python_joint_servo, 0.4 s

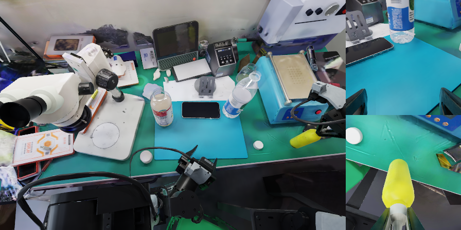R joints -13 88 78 -83 1 -41, 243 -367 165, -6 0 -100, 48 -88 -3, 16. L joints -80 123 32 75 -46 -9, 190 -64 50, 83 -53 -19, -54 -84 -3, 70. Camera 78 31 596, 42 2 -91, 4 -100 -1
right.servo_j([-0.229, 1.541, 1.367, -1.454, 0.011, -0.724])
right.gripper.move(0.016)
left.servo_j([-1.400, 2.141, 0.550, 1.314, -0.809, -0.165])
left.gripper.move(0.070)

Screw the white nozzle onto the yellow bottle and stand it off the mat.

right.servo_j([-0.371, 1.579, 1.329, -1.344, 0.037, -1.175])
right.gripper.move(0.002)
left.servo_j([-1.406, 2.120, 0.538, 1.321, -0.770, -0.166])
